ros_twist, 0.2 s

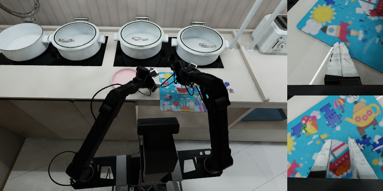R 476 -269 51, 52 -42 -75, -64 -76 -2, 32. L 489 -102 15, 36 -79 -50, -91 -41 -1, 0. Camera -113 44 809, 54 -4 -84, -6 -100 0

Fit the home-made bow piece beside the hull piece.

right_twist: {linear: {x: -0.184, y: -0.120, z: 0.011}, angular: {x: 0.03, y: 0.03, z: -1.10}}
right_gripper: {position: 0.033}
left_twist: {linear: {x: 0.000, y: 0.000, z: 0.000}, angular: {x: 0.00, y: 0.00, z: 0.00}}
left_gripper: {position: 0.000}
